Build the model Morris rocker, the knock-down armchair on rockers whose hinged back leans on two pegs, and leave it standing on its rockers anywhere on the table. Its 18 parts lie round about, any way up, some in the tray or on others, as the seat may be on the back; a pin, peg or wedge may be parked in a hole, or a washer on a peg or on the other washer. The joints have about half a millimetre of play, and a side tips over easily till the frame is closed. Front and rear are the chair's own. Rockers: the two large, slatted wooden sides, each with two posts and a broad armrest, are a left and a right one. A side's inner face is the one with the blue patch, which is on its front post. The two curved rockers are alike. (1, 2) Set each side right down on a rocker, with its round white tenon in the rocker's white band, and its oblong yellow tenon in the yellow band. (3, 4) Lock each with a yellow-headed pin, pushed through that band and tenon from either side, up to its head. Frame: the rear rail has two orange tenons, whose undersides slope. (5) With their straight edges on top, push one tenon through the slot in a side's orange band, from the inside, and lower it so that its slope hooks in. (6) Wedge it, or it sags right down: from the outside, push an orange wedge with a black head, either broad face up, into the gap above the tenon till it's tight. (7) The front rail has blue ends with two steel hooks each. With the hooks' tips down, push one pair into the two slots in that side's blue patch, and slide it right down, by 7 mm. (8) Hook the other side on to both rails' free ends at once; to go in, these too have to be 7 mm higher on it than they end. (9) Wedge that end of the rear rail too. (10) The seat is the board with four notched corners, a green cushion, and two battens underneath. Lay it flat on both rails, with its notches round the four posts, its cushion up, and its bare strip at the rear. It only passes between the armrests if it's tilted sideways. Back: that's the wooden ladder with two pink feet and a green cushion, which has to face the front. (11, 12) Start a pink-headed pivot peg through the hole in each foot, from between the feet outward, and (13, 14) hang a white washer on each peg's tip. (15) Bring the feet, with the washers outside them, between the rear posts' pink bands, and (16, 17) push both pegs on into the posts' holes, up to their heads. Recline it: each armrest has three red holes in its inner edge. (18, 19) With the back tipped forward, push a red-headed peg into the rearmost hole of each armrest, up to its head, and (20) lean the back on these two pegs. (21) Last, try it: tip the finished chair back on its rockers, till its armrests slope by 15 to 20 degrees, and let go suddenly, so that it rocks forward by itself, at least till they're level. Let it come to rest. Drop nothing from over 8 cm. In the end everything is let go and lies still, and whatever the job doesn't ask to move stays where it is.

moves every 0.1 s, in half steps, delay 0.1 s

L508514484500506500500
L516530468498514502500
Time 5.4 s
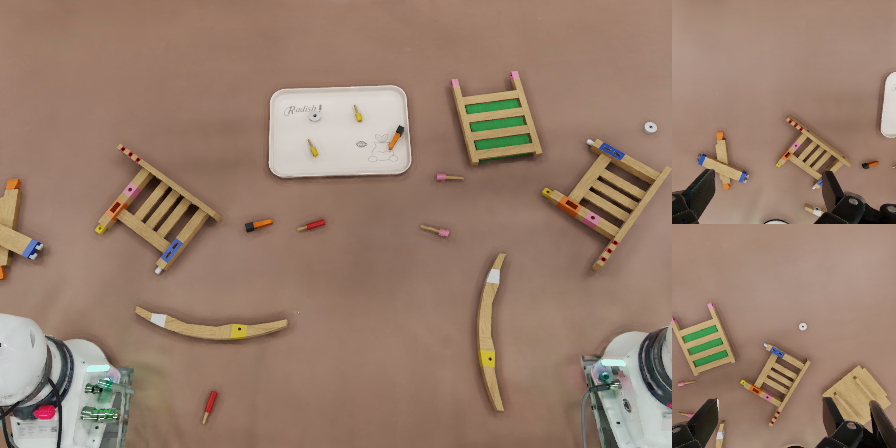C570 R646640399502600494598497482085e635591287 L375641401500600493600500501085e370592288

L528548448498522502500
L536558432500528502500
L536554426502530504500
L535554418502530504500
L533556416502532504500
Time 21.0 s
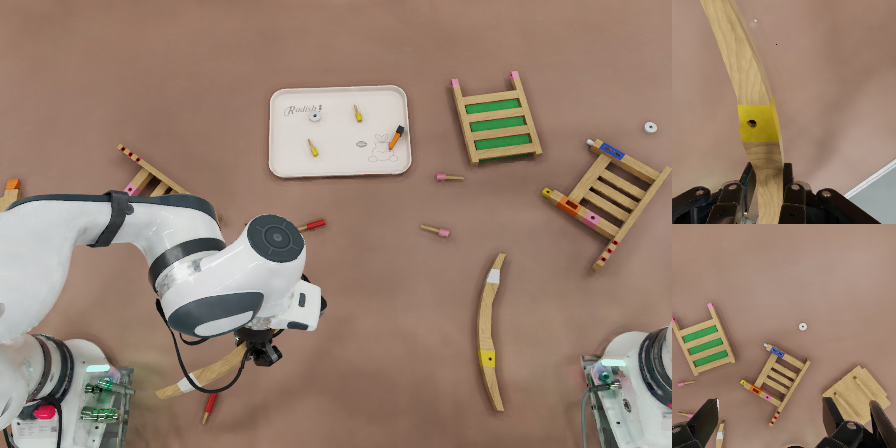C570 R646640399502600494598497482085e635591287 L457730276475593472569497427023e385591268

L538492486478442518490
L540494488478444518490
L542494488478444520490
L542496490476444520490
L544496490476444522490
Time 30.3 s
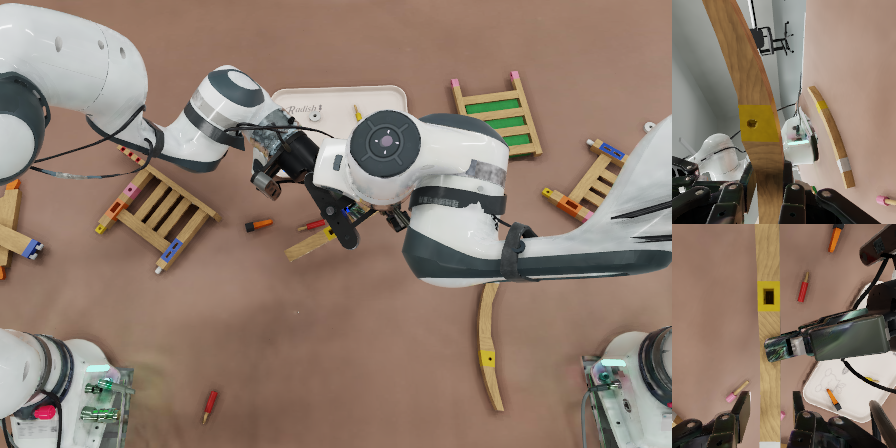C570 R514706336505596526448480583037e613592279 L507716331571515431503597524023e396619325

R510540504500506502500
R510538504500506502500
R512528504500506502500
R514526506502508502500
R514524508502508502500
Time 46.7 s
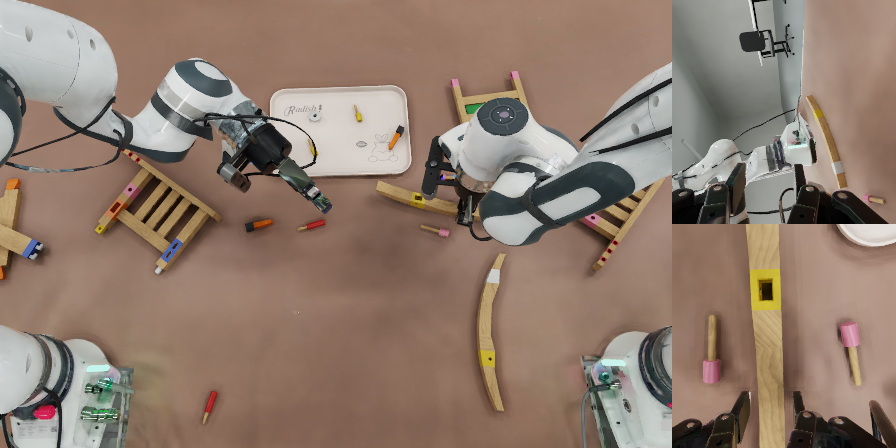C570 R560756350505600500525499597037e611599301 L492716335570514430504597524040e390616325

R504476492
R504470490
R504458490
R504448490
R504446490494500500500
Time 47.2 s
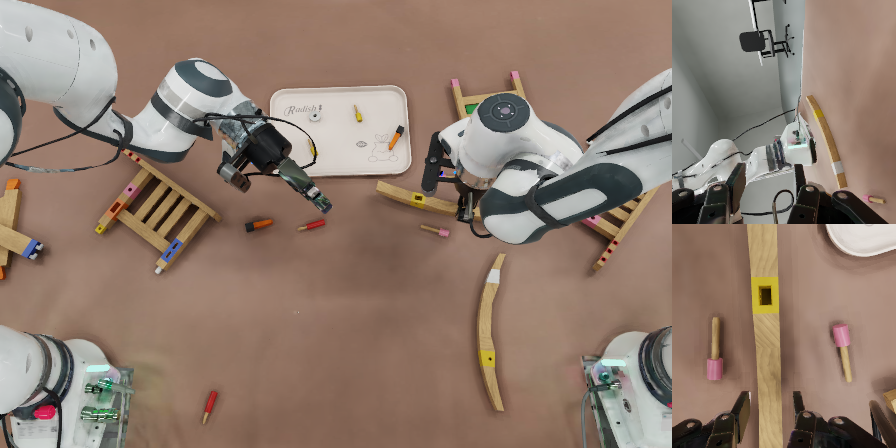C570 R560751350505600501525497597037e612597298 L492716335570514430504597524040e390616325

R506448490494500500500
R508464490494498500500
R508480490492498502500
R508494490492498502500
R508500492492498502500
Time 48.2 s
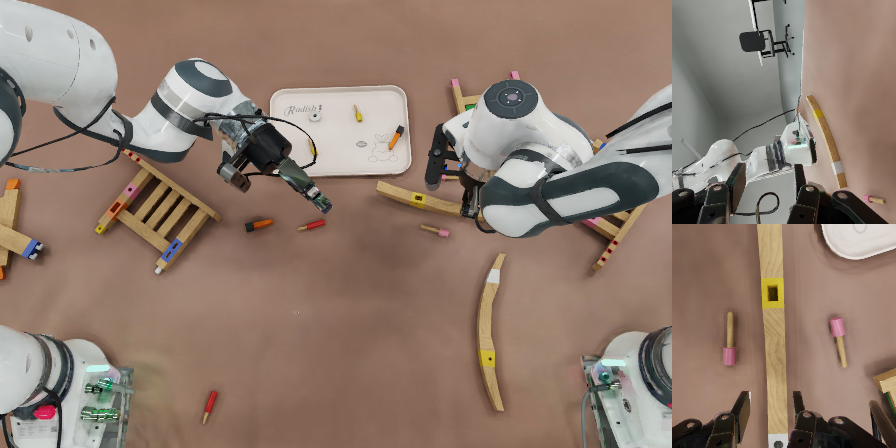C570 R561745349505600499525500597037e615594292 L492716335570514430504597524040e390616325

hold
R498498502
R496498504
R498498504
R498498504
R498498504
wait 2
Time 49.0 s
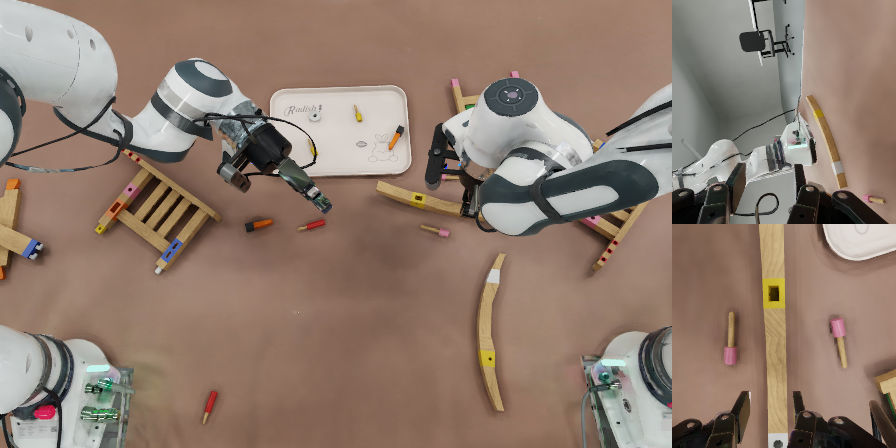C570 R561745349505600499524500597037e615594292 L492716335570514430504597524040e390616325

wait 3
R492480508502506502500
R484460516506510502500
R468434534512520504500
R456414546518530506500
R442414556524540508505
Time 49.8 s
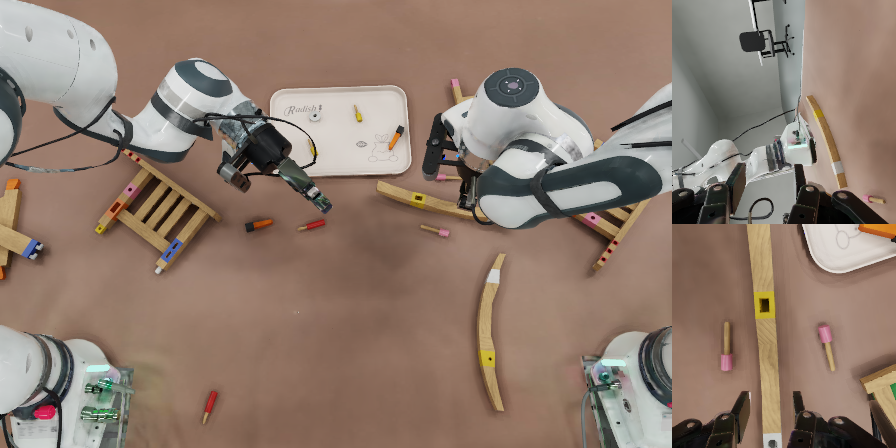C570 R557738354503600502530497595037e616593290 L492716335570514430504597524040e390616325

R432422560526544510505
R430446564528546510505
R430466566528544510500
R444486552522534508500
R438504556520532512500
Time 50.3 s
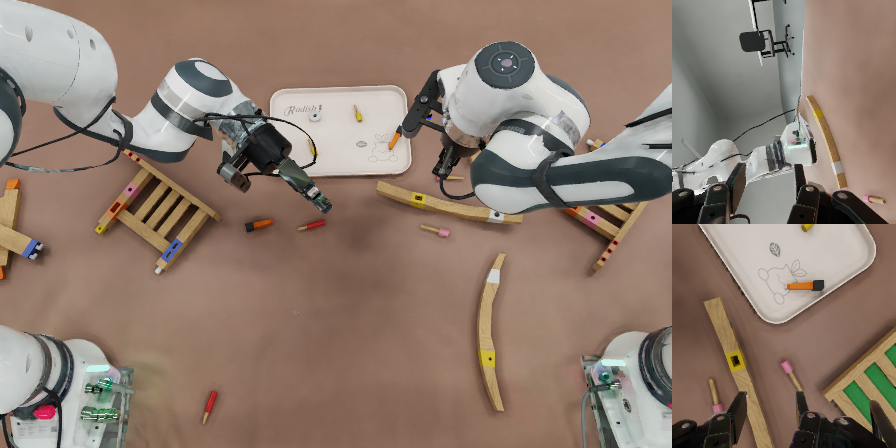C570 R547724364499598518555486582042e617592287 L492716335570514430504597524040e390616325

R428516564522534516500
R438524554518528514500
R430530560518530516500
R424532566518534518500
R434528556516526516500
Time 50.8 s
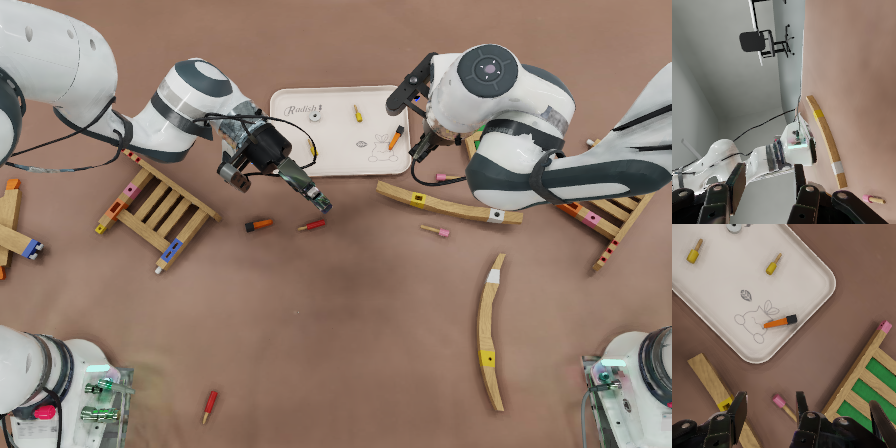C570 R538722373496595530571482568042e615594291 L492716335570514430504597524040e390616325

R426530560516528518500
R420532563518530522500
R432532554516526518500
R428542556516526520500
R422552557518528522500
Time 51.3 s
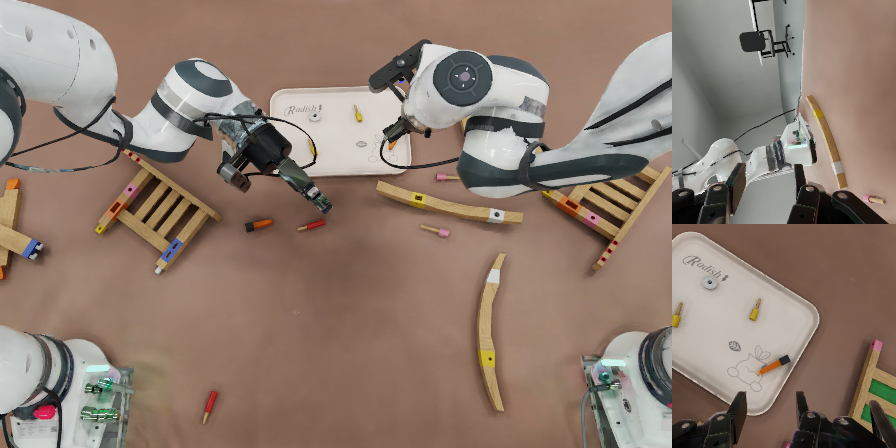C570 R529723383494592540584483552042e609598298 L492716335570514430504597524040e390616325

R430550550516522520500
R428566550514522522500
R428578552514522524500
R432578550514520522500
R434590544512518520500
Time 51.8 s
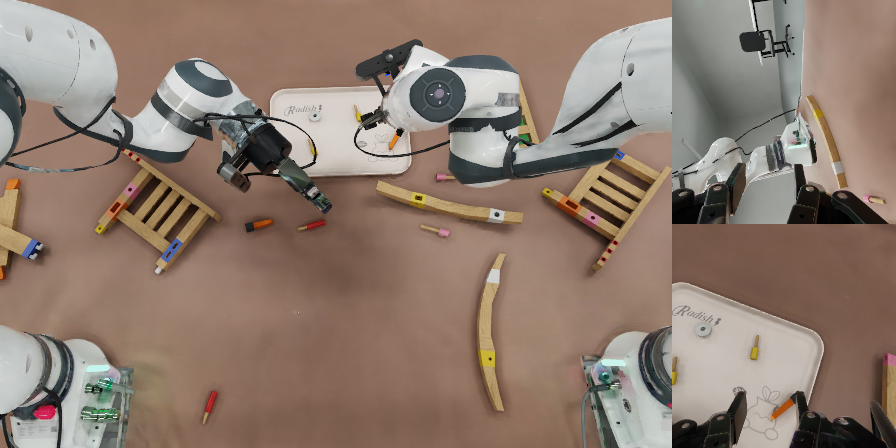C570 R520728393491586550593490535042e601604304 L492716335570514430504597524040e390616325

R440592536510514518500
R444590528510510516500
R452584522508506514500
R460570514506502510500
R466562510504500508500
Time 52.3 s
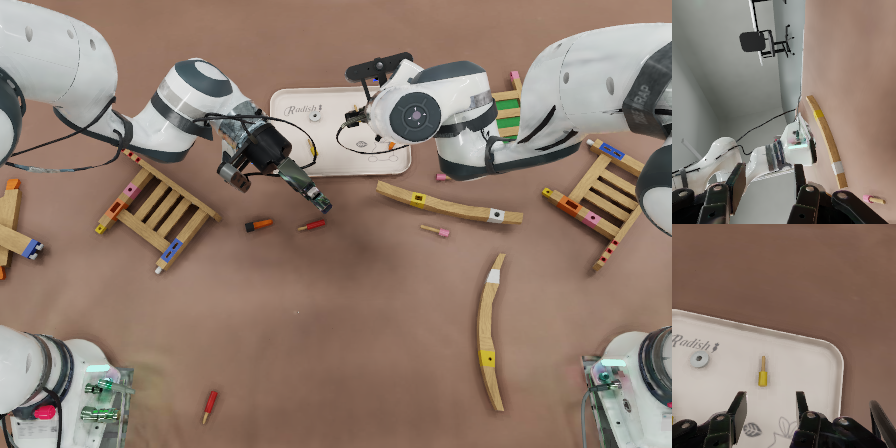C570 R514738398489582556597496525042e592612308 L492716335570514430504597524040e390616325

R472558506504500508500
R476554502504498508500
R478556498502498506500
R478556496502498506500
R478556496502496504500
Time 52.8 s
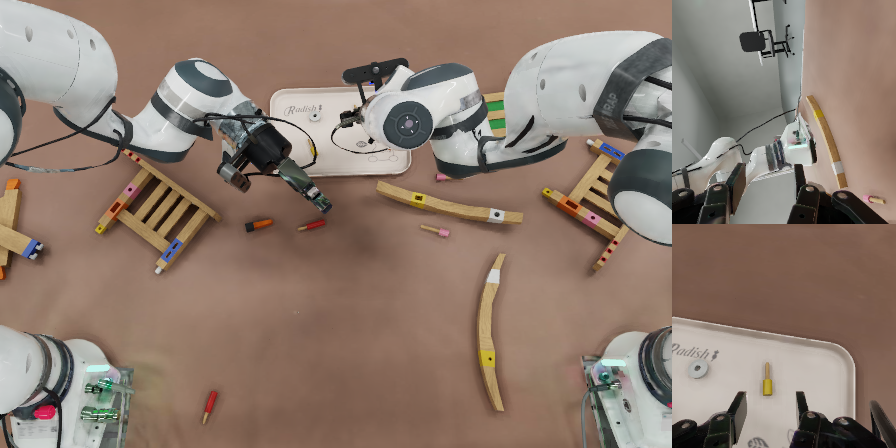C570 R512742401489581558598498522042e588616310 L492716335570514430504597524040e390616325

R478556496502496506500
R482552494500496504500
R484546494500496504500
R486542492500494502500
R486538490500494502500
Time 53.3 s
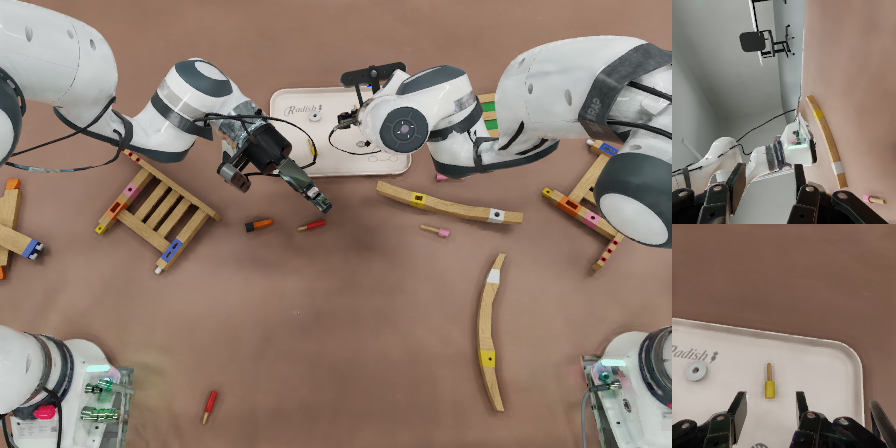C570 R511744402488580559598499521042e586619310 L492716335570514430504597524040e390616325

R488538488500494502500
R488538488500494502500
R490534490
R492526494
R494512500
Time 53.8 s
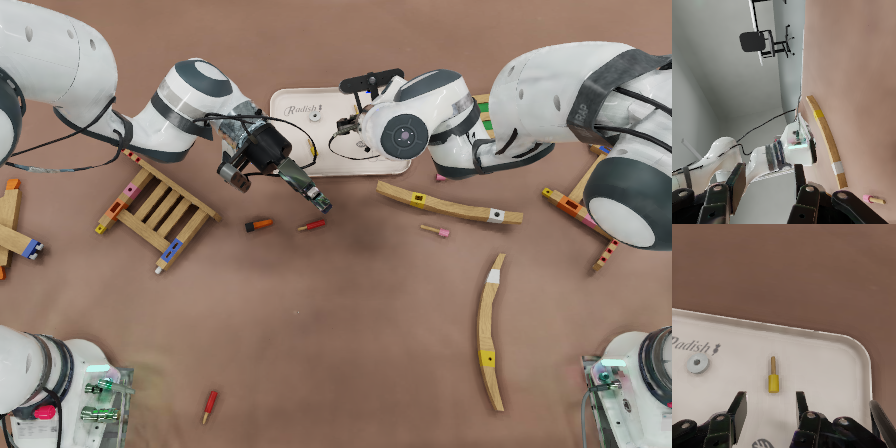C570 R510749400487580558597499523042e584620311 L492716335570514430504597524040e390616325

hold
R500494502
R502492500
R504494498
R504496496
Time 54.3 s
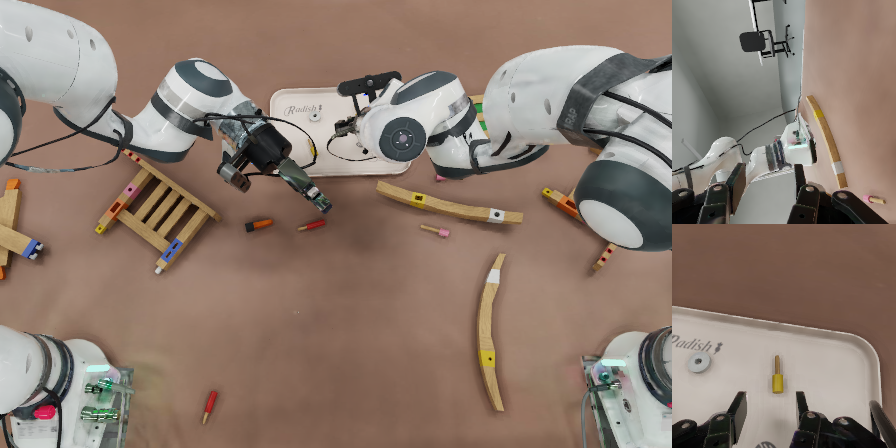C570 R509749401486580559597500523042e583622311 L492716335570514430504597524040e390616325

R504496496
R504496496
R504496496
R504496496
R504496496
R504496496
R504496496
R504496496
R506498496
R506500496
R506500496
R504500496
R504500498
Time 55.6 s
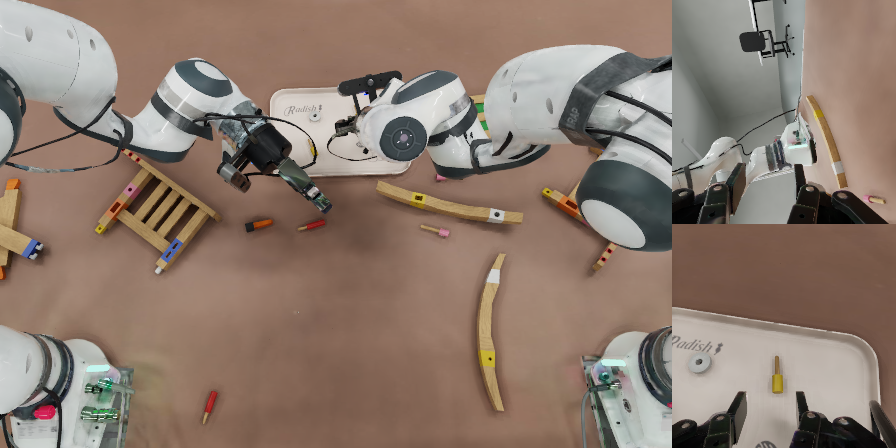C570 R509749400486580559597500523042e583621311 L492716335570514430504597524040e390616325

hold
R500500500e500500502
R496500504e498502502
R494500504e498504502
R494500504e498504502
R494500504
R494500504
R494500504
R494500504
R494500504
R496500506
R496500506
R496500506
R498502506
R500504504
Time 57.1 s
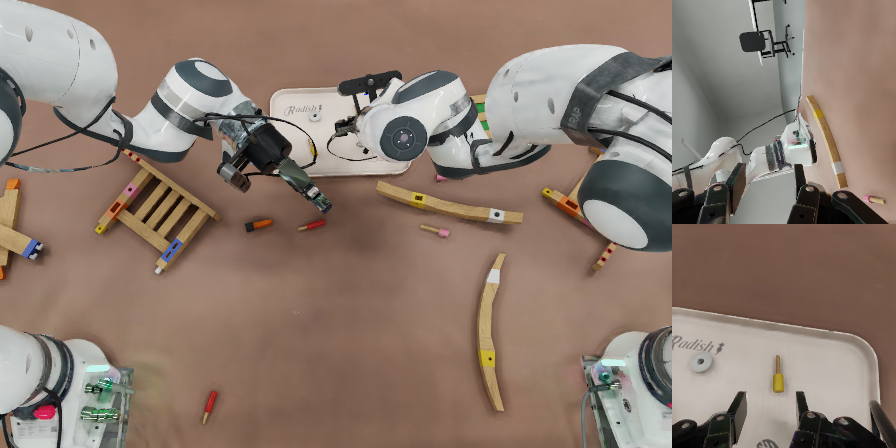C570 R509748400486580558597500523042e583621311 L492716335570514430504597524040e390616325

R500504502
R500504502
R500504502
R500506502502500502500
R500506502504498502500
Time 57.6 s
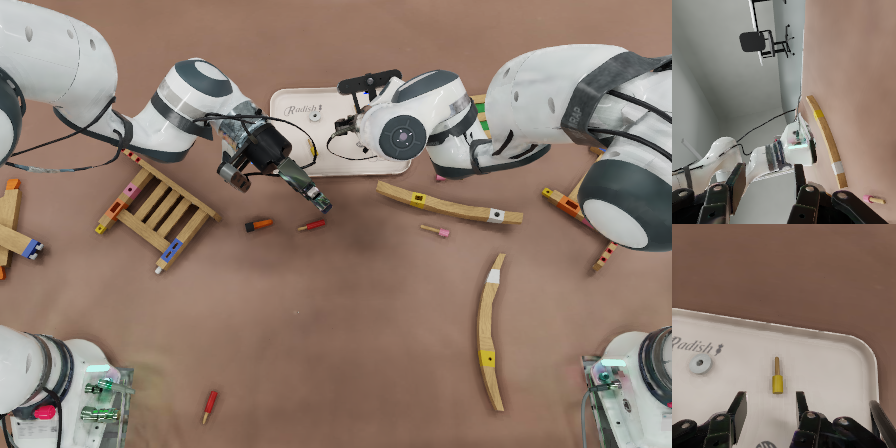C570 R509748400486580558597500523042e583621311 L492716335570514430504597524040e390616325

R500508502506498502500
R500510502510498504500
R498510504512498504500
R496510502512498504500
R492508502512496506500
R492508502512496506500
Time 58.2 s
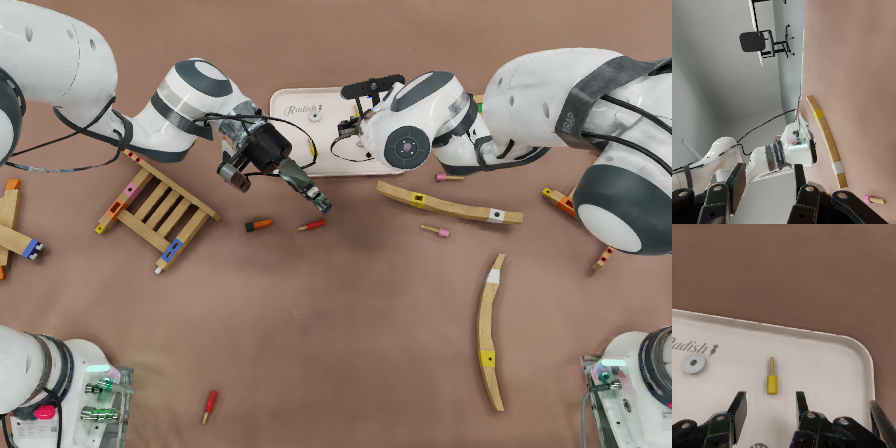C570 R510749401485577563597499524042e582622310 L492716335570514430504597524040e390616325

R492510506512496506500
R492510506510496504500
R492514510508498504500
R490514514506498502500
R490516518
